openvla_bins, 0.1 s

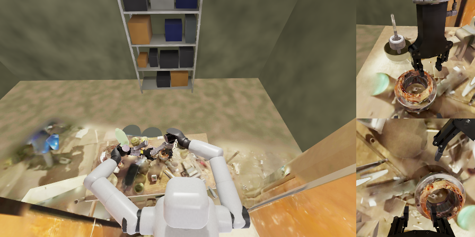R -82 296 1192, -14 67 73, -49 -68 54, 39. L -196 297 1216, 79 25 56, 19 77 -61, 70. Camera 1198, 0 -62 -78

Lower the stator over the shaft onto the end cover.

129 126 125 126 126 139 145 128 128 128 128 128 128 255
